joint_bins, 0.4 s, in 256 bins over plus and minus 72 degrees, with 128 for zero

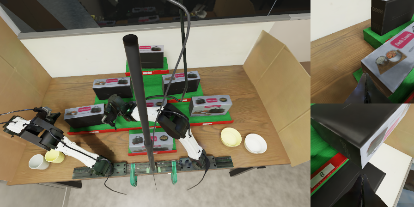R joints 58 120 88 4 3 -111, 335 257 166, 51 71 -49, -4 59 81, 0. L joints 65 127 103 -80 67 112, 306 541 164, 79 -47 -39, -54 -84 -8, 0. Camera -188 -26 972, 54 -1 -84, -6 -100 -3

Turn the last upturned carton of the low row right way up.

129 139 123 142 131 129 0 129 131 113 148 128 125 0
